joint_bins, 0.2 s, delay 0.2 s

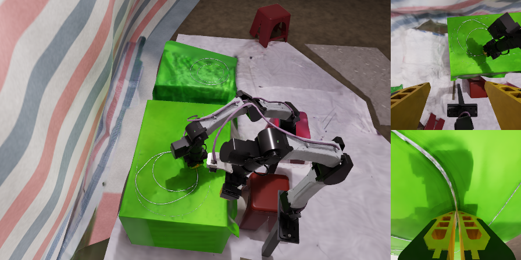R joints 36 149 132 -73 0 94, 405 63 -2, 0 1 -100, -85 -52 0, 4. L joints 14 77 98 -84 7 10, 272 275 302, 45 -2 -89, 2 -100 3, 94. Camera 283 762 1192, 10 -60 -80, -99 -17 0

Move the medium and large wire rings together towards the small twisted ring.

128 130 140 119 128 128 0 128 128 128 128 128 128 255
